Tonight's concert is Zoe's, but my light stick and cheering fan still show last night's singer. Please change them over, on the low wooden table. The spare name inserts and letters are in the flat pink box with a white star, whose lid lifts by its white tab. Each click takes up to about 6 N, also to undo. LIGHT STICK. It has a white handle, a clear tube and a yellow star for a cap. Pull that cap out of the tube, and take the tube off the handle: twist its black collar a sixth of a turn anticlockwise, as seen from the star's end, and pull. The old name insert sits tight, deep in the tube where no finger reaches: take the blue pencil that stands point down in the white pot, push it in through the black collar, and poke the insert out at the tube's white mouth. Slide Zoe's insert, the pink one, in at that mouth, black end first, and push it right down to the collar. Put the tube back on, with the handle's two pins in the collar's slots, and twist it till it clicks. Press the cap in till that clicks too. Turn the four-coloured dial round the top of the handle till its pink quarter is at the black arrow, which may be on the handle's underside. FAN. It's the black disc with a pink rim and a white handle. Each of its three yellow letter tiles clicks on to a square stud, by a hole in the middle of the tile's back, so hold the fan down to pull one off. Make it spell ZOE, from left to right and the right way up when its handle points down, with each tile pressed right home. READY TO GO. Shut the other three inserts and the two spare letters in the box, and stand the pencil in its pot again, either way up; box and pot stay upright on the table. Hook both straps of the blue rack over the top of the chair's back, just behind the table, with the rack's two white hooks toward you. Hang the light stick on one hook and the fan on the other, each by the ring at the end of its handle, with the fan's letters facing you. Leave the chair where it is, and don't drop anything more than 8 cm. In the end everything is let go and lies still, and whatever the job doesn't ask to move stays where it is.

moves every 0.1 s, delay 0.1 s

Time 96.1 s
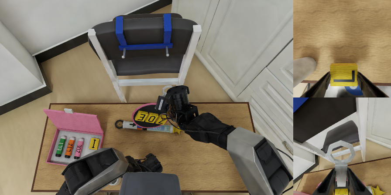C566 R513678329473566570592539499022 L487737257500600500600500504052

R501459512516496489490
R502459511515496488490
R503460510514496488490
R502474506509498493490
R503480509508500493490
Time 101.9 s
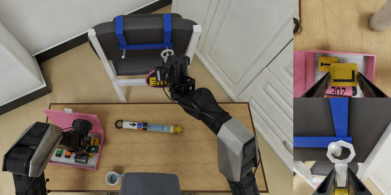C566 R516657355488547587599500514022 L429736284498600503491503400052

L491512483497504500490
L494508487497502500490
L496507489
L498508492498501499490
L498510492
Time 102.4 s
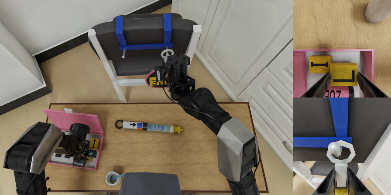C566 R516657355488547587599500514022 L427739282499600502488502401052

L498510492
L498509492498501500490
L497509492
L497506491
L498503491
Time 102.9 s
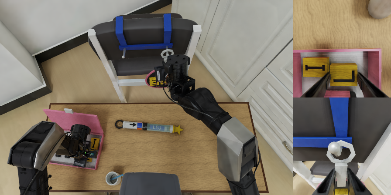C566 R516657355488547587599500514022 L427743282499600503487502401052

L498501492
L498501493
L498501493
L498501493
L499501495
L500500497
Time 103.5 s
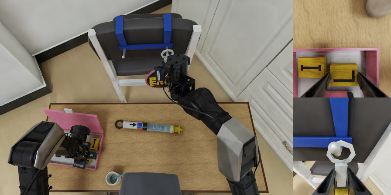C566 R516657355488547587599500514022 L426743280499600501487501401052

L500500498
hold
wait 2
R500500500500500500539 L500500500501500500514
R500500500500500500539 L500500499500500500509
R500500500500500500528 L500500500500500500505
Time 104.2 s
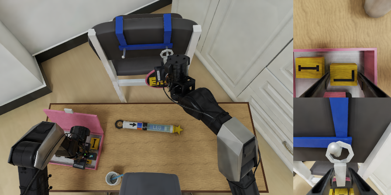C566 R516657355488547587599500514051 L426744279499600501486500401061

R500500499500500500508
hold
hold
hold
R503486484501500501500 L505478506503498499493
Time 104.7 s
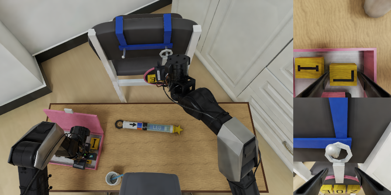C566 R516657355488547588599500514059 L426744279499600501486500401060

R506473467503500503500 L510456510504496499493
R508474459502498502500 L518460511504490498500
R509478460501497501500 L523477510503485497500
R514497466498494497500 L524491505501483497500
R516510469496490495500 L524495503500482497500
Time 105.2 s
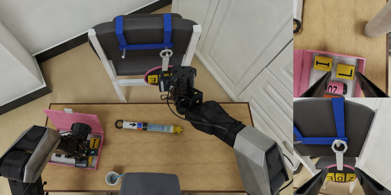C566 R518654342485547587599499517059 L432732280501600501505501400053

R513508482498494497500 L516496504501490498500
R515510486497493496500 L516496503501491498500
R514518484496487493500 L519495503500484497500
R514516488496492494500 L516495504500490497500
R516517487495492495500 L516496505500490498500
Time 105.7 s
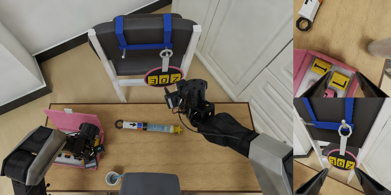C566 R522662331474556579593492535059 L439731279505600500531499405053

R514521483494487494500 L518497504499484498500
R515518487495492495500 L515497504500490498500
R516518487496492494500 L514498504499489498500
R515522482495486493500 L516498505498483497500
R518528478492484492500 L520497507498482497500
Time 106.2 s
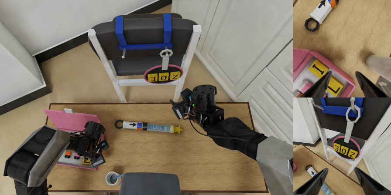C566 R526672323463565566581487558059 L446729281509600500556495417053

R520528479492485492500 L519498507498482497500
R520528479492485492500 L519498509498481497500
R520528478492485491500 L518499509498481497500
R520529479492485491500 L517499510498482497500
R519530479492486492500 L516499509498483497500
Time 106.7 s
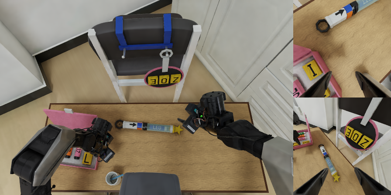C566 R532684312456577546560486579059 L453728284513599499579489440053

R513521487494492495500 L511500507499490498500
R513523485493491495500 L512500508499489498500
R514526480493486493500 L514500510498483498500
R517531476491485492500 L516499512497481497500
R517532475491484492500 L516499511496482497500
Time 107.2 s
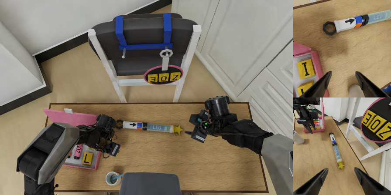C566 R538694303456585528537489592059 L459728287517599500593484465053

R517531476491484492500 L515499511497482497500
R518530475491484492500 L515500510497481497500
R518529475491483492500 L515499510496481497500
R518529475492483491500 L516499510495482497500
R511519485495491494500 L516499510495482497500
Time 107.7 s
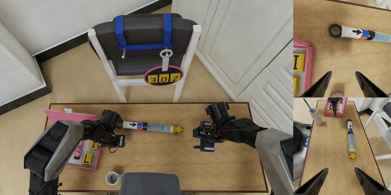C566 R545706291462592505505497600059 L465727292522598499598479501053

R505510493497497497500 L515500509495482497500
R502504498 L514500509495482497500
R502502499 L514499510494482498500
R502502499 L514499511494482498500
R502503499 L514500511494482497500
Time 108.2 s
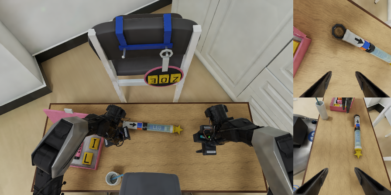C566 R546709288465594500499500600059 L471727296526597498590477537053

R501502499 L512501511494482497500
L510502513494482498500
L509502515494481498500
L509503515494481498500
L507504516493482498500
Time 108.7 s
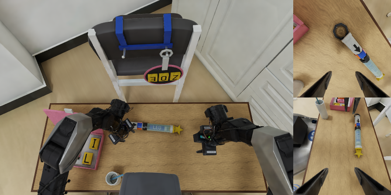C566 R547710288466594499499500600059 L476727302531595497569480570053

L506505517493482498500
L504506519493481498500
L503507518493481498500
L501507519492481499500
L500506518492481499500
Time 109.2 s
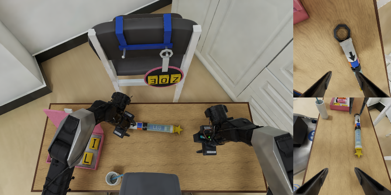C566 R547710288466594499499500600059 L479728311536593495540489591053

L500507517492482498500
L499506513493484498500
L499505510495489499500
L500506506497493499500
L501508505499495499500
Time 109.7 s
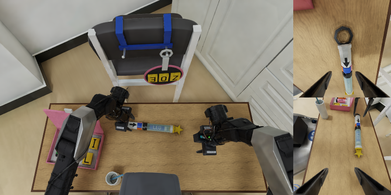C566 R547710288466594499499500600059 L478730316539592495519498598053

L501509505499495499500
L501508505499495499500
L501508506499496499500
L501505506500497499500
L500503504
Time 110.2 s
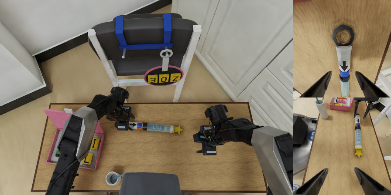C566 R547710288466594499499500600059 L479733317541591495512500599053

L500501502
hold
hold
hold
hold
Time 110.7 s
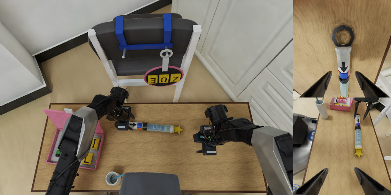C566 R547710288466594499499500600059 L479733318541591495511500599053

hold
hold
hold
hold
hold
